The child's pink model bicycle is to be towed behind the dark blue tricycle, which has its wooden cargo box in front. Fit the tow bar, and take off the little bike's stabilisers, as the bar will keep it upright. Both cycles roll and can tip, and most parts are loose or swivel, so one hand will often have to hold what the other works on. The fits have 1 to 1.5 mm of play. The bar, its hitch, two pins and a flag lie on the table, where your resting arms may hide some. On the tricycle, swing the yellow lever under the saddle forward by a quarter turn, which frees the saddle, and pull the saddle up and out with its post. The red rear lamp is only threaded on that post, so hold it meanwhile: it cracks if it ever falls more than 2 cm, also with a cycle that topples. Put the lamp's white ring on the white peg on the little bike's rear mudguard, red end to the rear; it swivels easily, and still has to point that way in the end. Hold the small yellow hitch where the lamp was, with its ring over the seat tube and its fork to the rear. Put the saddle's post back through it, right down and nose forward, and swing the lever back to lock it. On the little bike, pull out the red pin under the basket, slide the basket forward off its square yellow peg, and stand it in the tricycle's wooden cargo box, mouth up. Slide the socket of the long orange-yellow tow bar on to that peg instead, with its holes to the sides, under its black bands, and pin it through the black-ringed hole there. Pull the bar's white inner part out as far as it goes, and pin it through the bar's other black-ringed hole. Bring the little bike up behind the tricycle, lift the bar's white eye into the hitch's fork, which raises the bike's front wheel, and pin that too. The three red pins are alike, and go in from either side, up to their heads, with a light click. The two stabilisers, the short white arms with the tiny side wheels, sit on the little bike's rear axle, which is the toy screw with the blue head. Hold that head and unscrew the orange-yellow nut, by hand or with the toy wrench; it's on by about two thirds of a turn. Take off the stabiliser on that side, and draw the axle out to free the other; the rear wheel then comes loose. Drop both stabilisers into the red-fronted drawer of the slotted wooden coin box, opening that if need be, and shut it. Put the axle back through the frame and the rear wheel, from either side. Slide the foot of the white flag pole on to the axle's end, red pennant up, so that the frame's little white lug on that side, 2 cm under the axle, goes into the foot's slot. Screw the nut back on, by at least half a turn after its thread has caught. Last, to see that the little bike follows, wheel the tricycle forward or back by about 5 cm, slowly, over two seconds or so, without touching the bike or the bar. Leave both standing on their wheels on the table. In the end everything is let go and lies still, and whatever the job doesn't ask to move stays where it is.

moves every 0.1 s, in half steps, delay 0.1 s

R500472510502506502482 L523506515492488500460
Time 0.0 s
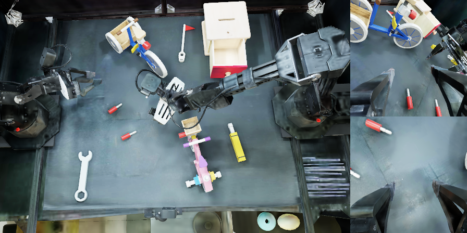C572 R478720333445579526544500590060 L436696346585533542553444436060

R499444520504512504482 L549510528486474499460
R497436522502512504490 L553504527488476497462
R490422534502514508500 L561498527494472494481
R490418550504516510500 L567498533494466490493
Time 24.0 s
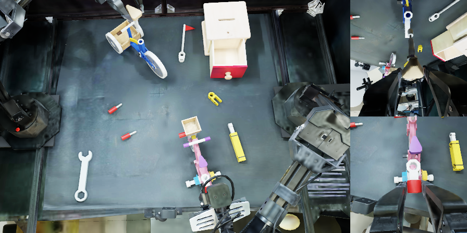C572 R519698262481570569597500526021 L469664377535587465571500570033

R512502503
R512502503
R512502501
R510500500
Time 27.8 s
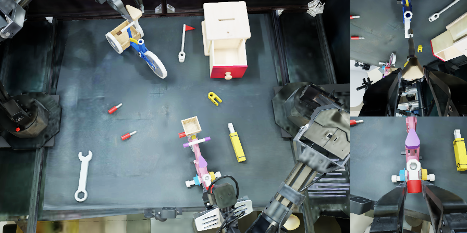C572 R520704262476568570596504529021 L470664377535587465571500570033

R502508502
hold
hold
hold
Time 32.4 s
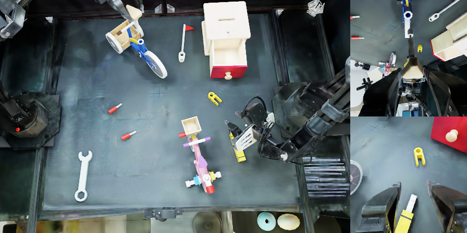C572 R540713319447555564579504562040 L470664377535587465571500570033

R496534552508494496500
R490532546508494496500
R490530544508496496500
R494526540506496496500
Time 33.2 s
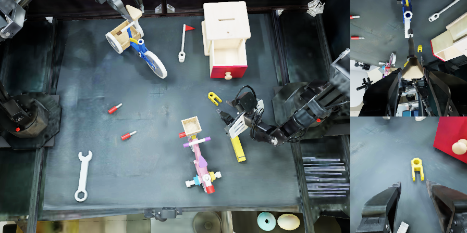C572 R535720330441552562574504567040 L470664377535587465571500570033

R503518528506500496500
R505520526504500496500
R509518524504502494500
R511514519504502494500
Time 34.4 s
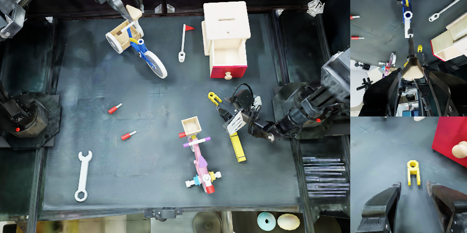C572 R535723334441551563573500568040 L470664377535587465571500570033

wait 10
R494504506
R491510512
R489510516
R490508508
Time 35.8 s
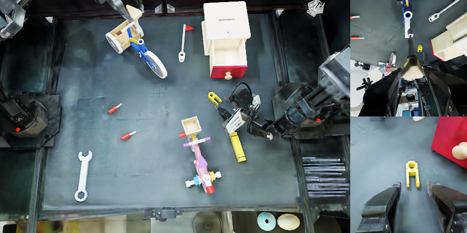C572 R534724336441551563573500568040 L470664377535587465571500570033

R492506506
R490506506
R490508508
R488508509
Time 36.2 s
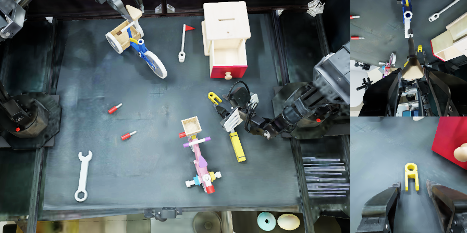C572 R533726338442551563573499568040 L470664377535587465571500570033

R488506505
R490502502
R492500496
R492500494
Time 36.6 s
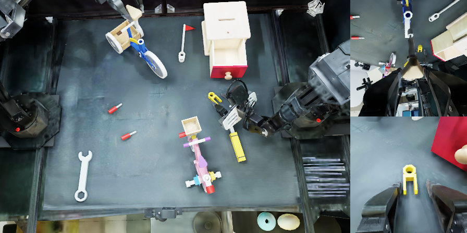C572 R533727339442551563573498568040 L470664377535587465571500570033

R492498496
R492498496
R492498494
R496498498
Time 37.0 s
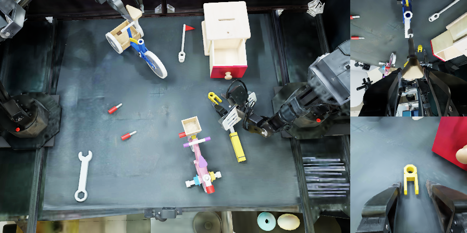C572 R532727339442551563573499568040 L470664377535587465571500570033

R496498498
R498498498
hold
hold
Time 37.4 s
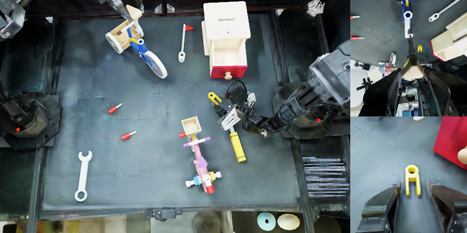C572 R532727339442551563573499568040 L470664377535587465571500570033

hold
R500498498500500502460
R500500500500500500460
R500500500500498500474
R500500500500498500480
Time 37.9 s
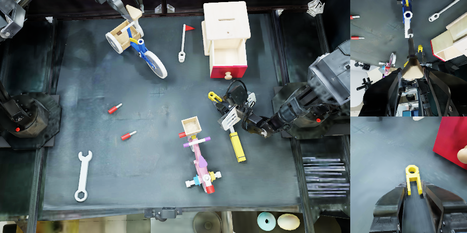C572 R532727339442551563573500568021 L470664377535587465571500570033

R500500500500500500480
R502500500500500500480
R500458502
R498416504500504500490
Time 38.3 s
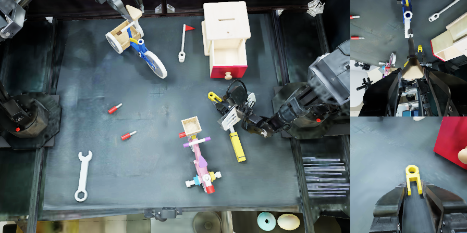C572 R532726339441551563573500568021 L470664377535587465571500570033

R481388511500510502490
R465382520498514502490
R436390533498516504490
R418400540496516504490
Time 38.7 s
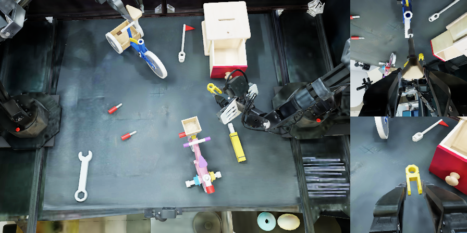C572 R528708341444551565575498566021 L470664377535587465571500570033

R414426540496514504490
R416442534498510504490
R418454530498508502490
R441468519
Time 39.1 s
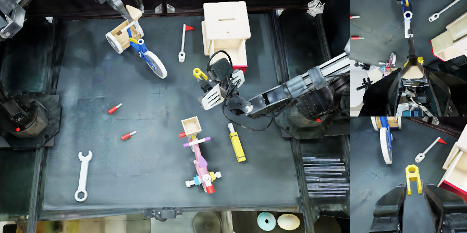C572 R515696347449551569580499560021 L470664377535587465571500570033

R439472521500506502490
R429470525500506502490
R420466532500508502490
R439470525500504504490
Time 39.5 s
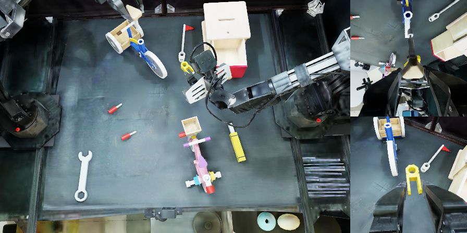C572 R505692351452552571582499557021 L470664377535587465571500570033

R439474527500504504490
R428474531500504504490
R418472538500506504490
R441474529500506504490
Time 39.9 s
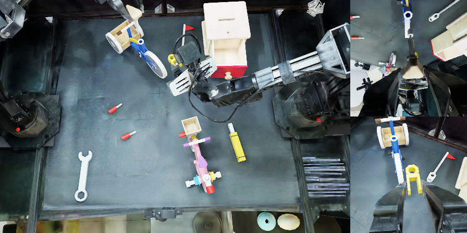C572 R495690356454552572584499554021 L470664377535587465571500570033

R440480535500506504490
R432484541502506504490
R423484552502506504490
R444484539
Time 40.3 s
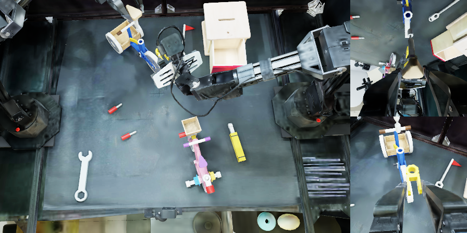C572 R485689361457552574586499551021 L470664377535587465571500570033

R450490538500504504490
R452494536
R454498538500504504490
R458492538502504504490
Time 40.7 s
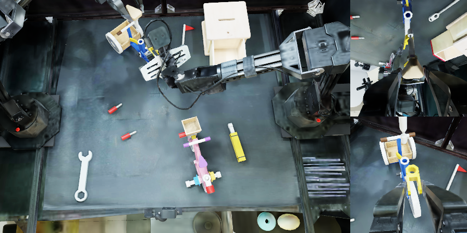C572 R478691367460552575588499548021 L470664377535587465571500570033

R463488530502502506490
R469488527
R475484519
R477484517
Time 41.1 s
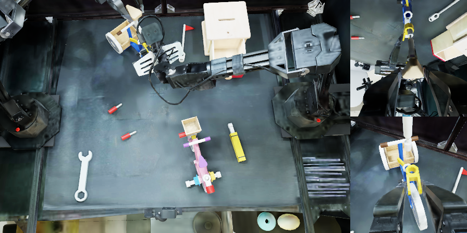C572 R474693372461553576589499546021 L470664377535587465571500570033

R479484517
R479484519
R477486521
R479484521
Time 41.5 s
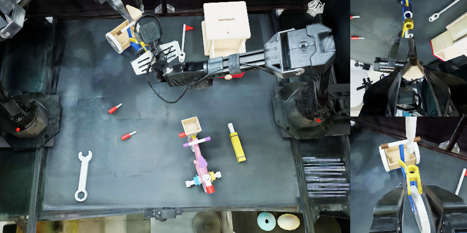C572 R472694373461553576589499546021 L470664377535587465571500570033

R483480515
R486476509
R488474507
R488474505
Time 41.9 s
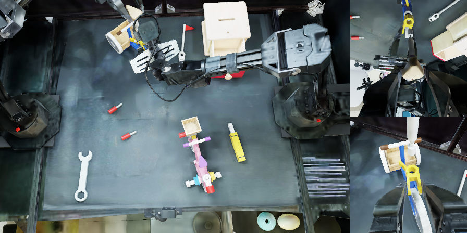C572 R471695375461553576589499546021 L470664377535587465571500570033

R488476507
R492480506
R496486504
R498490502
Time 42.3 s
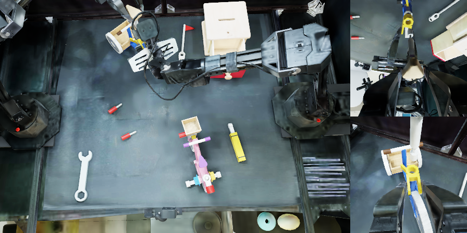C572 R470693375460551576588500547021 L470664377535587465571500570033

R498492500
R498492500
R500494500
R500494500
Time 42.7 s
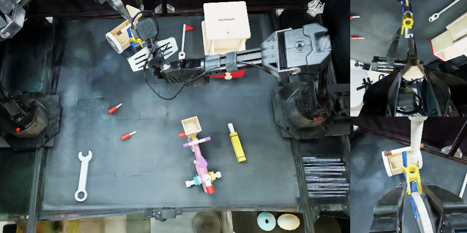C572 R470693375460551576588500547021 L470664377535587465571500570033

hold
hold
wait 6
R502508500500506498490 L500512500498502500490
R500510500500508498490 L500520500498504500490
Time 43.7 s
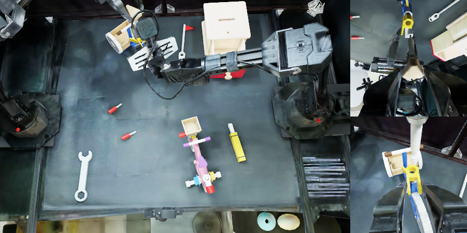C572 R470692375460551576589501546021 L470664377535587465571500570033

R500516498500508498490 L498524500496506500490
R498524494 L498522500
R498526490 L498522502
R496526490498504498490 L498522502
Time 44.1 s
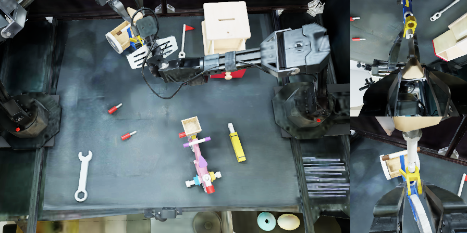C572 R470691377462550578590501543021 L470667377534586463573500568033

R496526490 L498522502498502500490
R496528490498504496490 L498526504496502500490
R497526488498504498490 L498520504
R497524486 L498516504
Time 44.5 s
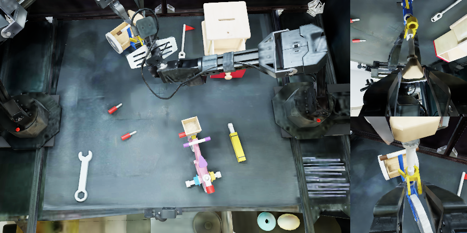C572 R470692377465551579591501540021 L470669377535586462574500567033

R497522488 L496512502
R495520486 L496508502
R495518486 L496508504
R495518486 L496506504
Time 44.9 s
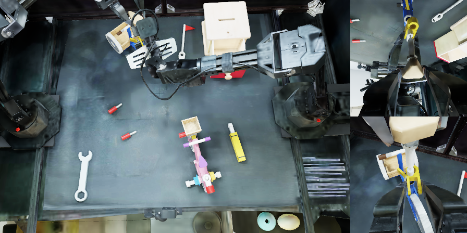C572 R470693377466551579592501539021 L470670377535586462574500567033

R496514490 L496506504
R498508494 L498506502
R500506498
R500502502
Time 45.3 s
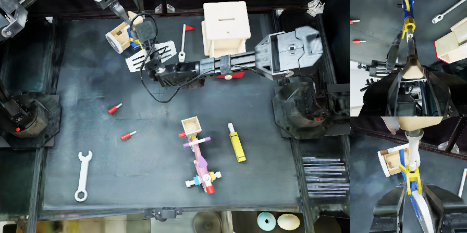C572 R470695375466551579592500540021 L469671377534586462574501567033

hold
hold
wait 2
L500506500
L500510500502502502490
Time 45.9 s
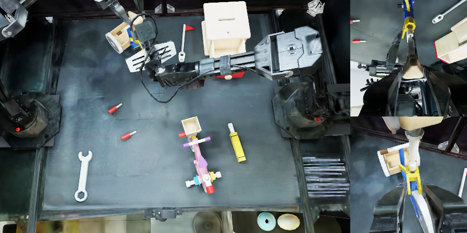C572 R470695375466552579592500540021 L469671377534586461574501567033

L500514500
L500516500
L500514498
L500514500
